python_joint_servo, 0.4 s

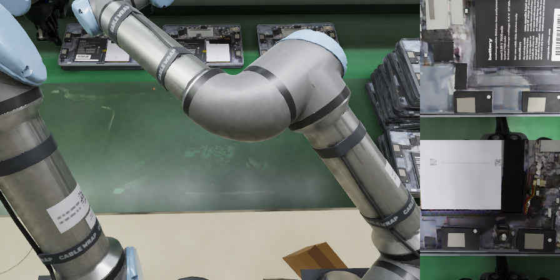R joints -49 -155 -31 -85 90 -49, 743 172 35, 0 -1 -100, 100 -1 0, 0. L joints -69 -133 -72 -64 90 111, 743 450 39, 0 1 -100, -100 0 0, 0. Camera 80 -4 747, 41 -2 -91, -2 -100 1
right.servo_j([-0.848, -2.702, -0.541, -1.477, 1.566, -0.848])
right.gripper.move(0.000)
left.servo_j([-1.201, -2.325, -1.260, -1.124, 1.577, 1.933])
left.gripper.move(0.000)

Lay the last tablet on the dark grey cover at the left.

right.servo_j([-0.847, -2.707, -0.547, -1.460, 1.569, -0.850])
left.servo_j([-1.204, -2.336, -1.265, -1.115, 1.570, 1.932])
